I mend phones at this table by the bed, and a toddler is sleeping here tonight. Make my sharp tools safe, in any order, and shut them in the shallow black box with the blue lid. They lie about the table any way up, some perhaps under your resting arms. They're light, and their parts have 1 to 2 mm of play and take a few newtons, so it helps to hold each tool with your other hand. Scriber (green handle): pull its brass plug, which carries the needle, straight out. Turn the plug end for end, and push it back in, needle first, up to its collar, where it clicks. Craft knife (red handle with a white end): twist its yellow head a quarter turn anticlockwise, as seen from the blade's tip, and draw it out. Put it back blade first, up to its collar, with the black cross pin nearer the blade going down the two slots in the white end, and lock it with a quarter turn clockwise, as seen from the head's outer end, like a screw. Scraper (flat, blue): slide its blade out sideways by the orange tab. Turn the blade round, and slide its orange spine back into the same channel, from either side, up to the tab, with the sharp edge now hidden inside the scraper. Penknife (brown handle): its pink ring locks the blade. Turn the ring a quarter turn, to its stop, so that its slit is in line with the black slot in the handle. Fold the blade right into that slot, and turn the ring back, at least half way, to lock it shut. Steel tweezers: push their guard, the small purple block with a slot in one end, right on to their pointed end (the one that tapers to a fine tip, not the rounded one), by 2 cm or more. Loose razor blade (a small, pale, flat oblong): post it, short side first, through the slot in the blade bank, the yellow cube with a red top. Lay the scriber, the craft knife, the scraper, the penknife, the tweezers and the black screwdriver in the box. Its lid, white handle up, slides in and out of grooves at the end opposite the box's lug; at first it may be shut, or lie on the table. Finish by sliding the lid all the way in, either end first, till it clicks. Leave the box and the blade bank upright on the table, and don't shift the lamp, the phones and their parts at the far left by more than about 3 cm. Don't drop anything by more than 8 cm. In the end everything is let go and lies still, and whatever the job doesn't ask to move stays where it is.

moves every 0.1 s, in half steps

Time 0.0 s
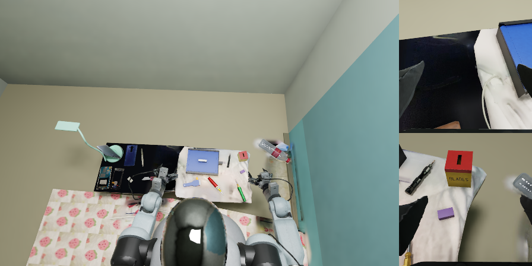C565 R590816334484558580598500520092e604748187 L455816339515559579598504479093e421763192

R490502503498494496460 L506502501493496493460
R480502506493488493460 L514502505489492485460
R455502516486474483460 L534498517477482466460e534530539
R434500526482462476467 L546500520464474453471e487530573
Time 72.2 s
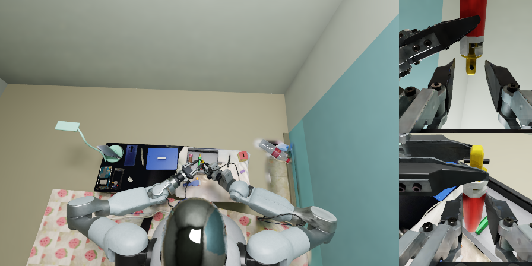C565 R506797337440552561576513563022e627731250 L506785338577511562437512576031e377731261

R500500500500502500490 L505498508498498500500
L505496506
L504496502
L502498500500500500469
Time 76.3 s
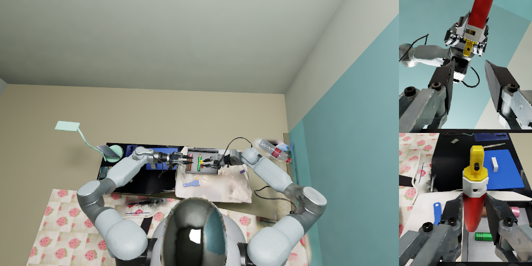C565 R504801339413550504504500600022e620729270 L490788339600506494503539592031e384731275

R483534516561480462490 L444520481430478528500
R479538516568474456490 L442522481422472531500
R473538516566468452490 L440522475420466527500
R469536515560464448490e468500543 L444520477422460525500
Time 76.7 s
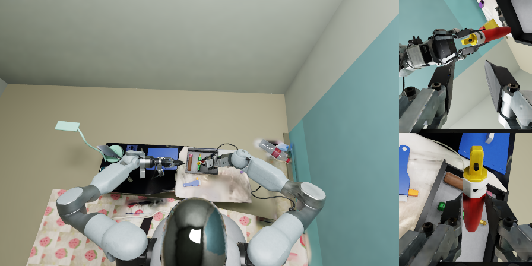C565 R503811344434573518476457587022e617726276 L477794337596528509472580553031e373719265

R471538517555460445490e455500556 L441524473424456523500
R471538517551458443490 L443526471423452519500
R473542516545454440490 L441526473427446515500
R473544516539452438490 L441524473431444514500
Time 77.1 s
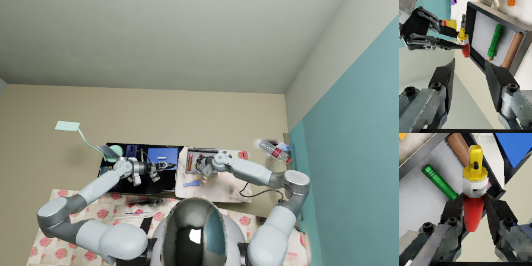C565 R498819349462587531432451554022e604724290 L463800334583550524452587488031e366709254

R476544520532450435490 L441526471433440512500
R482546524528450431490 L443526473437434510500
R484540524521454438490 L441528471440430505500
R486536521515460444490e381500543 L443528469444428503500
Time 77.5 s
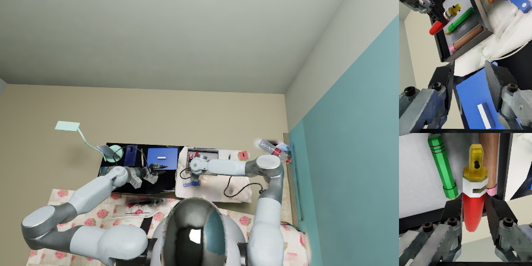C565 R494827352492592539403484518022e581719306 L449806330564568536471565430031e363700246

R494526521509474461490e419512519 L441530471448424501500
R493518511504486478490 L443528473454420500500
R503510506503494490490 L441528471460418498500
R500504502 L445526471463416495500
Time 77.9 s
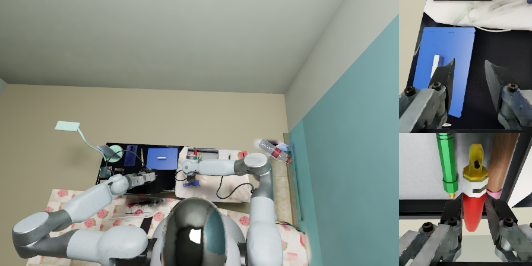C565 R493830354502591541400498508022e570720308 L435812327539581544524537410031e361695241

L441530473469414495500
Re507522489 L444528475475412492500
Re507526489 L441530471481410492500
R500504496 L442528475487410491500
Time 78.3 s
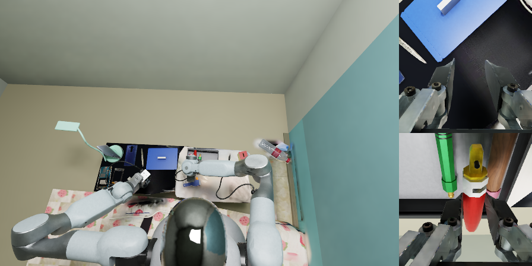C565 R492830354502591542400498508022e571723307 L421818323511587548579522442031e361694240

L444530475493410489500
L444530477499410488500
L442532475505408490500
Re505518491 L442530477511408489500
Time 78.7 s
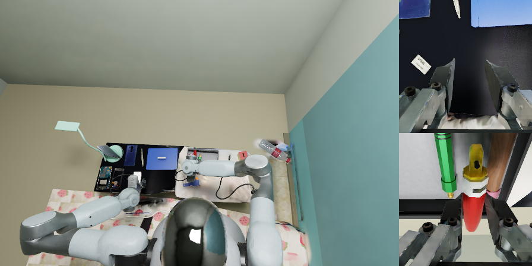C565 R492830354502591542400498508022e571723307 L408824319485586549599514507031e362701243

Re507520489 L442532477517410486500e508560501
R502504498 L434532480521412488500e512566495
L440528481523422490500
L446524485526432494500
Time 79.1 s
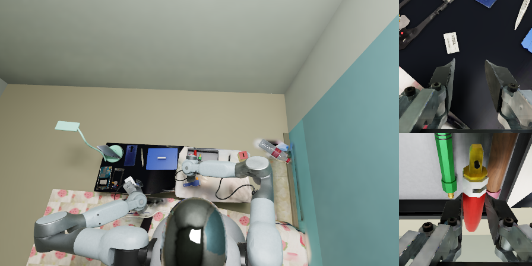C565 R492830354502591542400498508022e572725306 L396829316462580546577499564031e365712243

L463518489518454496500
L479514492510474497500
L488504499506488499500
Re502510496 L496502498e501508488
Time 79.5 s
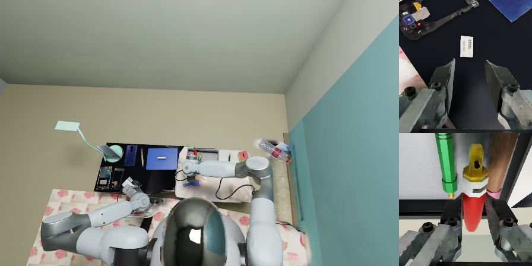C565 R492830354502591542400498508022e572726306 L392831315455577545564493576031e366718243

Re502510496 Le501506488
hold
hold
hold
